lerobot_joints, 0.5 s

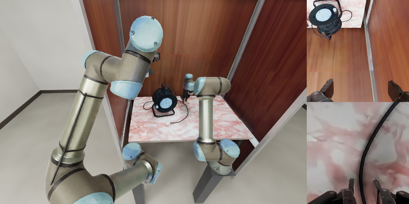R joints 87 -51 80 -120 -91 -27, 717 -213 48, 0 0 -100, -42 91 0, 32. L joints -130 -45 -84 -91 129 -22, 150 223 730, 86 11 -49, -8 99 8, 88. Camera -443 189 941, 79 -3 -61, -4 -100 0
{"right_j1.pos": 86.9, "right_j2.pos": -50.9, "right_j3.pos": 79.9, "right_j4.pos": -119.7, "right_j5.pos": -90.6, "right_j6.pos": -27.2, "right_grip.pos": 37, "left_j1.pos": -129.8, "left_j2.pos": -45.2, "left_j3.pos": -83.6, "left_j4.pos": -91.0, "left_j5.pos": 128.9, "left_j6.pos": -22.0, "left_grip.pos": 100}

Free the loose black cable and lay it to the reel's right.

{"right_j1.pos": 87.0, "right_j2.pos": -50.6, "right_j3.pos": 79.9, "right_j4.pos": -119.9, "right_j5.pos": -90.6, "right_j6.pos": -27.2, "right_grip.pos": 27, "left_j1.pos": -129.8, "left_j2.pos": -45.2, "left_j3.pos": -83.6, "left_j4.pos": -91.0, "left_j5.pos": 128.9, "left_j6.pos": -22.0, "left_grip.pos": 100}
